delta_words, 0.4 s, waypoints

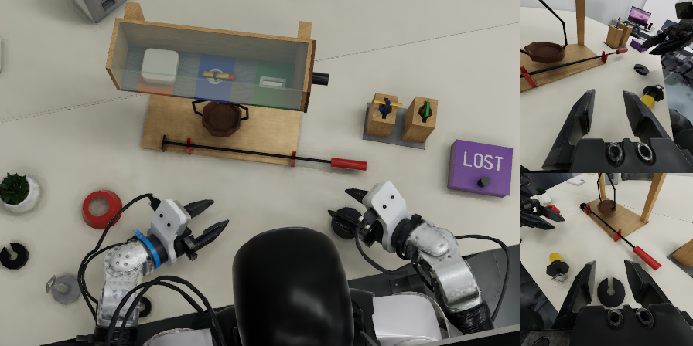R 132 1012 229, -70 49 52, 64 10 76, 39. L -71 1028 217, 77 34 54, 62 -18 -76, 37. Camera 1085, 0 96 27, 100 0 0

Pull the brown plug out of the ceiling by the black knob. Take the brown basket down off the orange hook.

R left 1 up 66 away 44 tipnear 4 tipleft 25 close 3 L right 26 up 20 away 93 tipaway 9 ccw 25 tipleft 3 close 5
